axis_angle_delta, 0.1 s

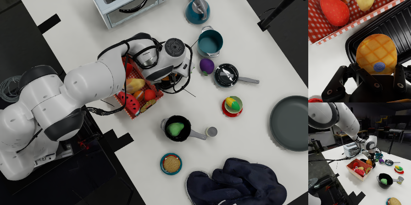R 652 -46 59, -3 -1 -100, 34 94 -2, 70. Camera 440 -251 1375, 6 9 -99, 84 -55 0

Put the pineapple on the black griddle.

position: 0.6 0.1 -0.9; rotation: 0.35 -0.66 0.66 2.2; gripper: 3.0
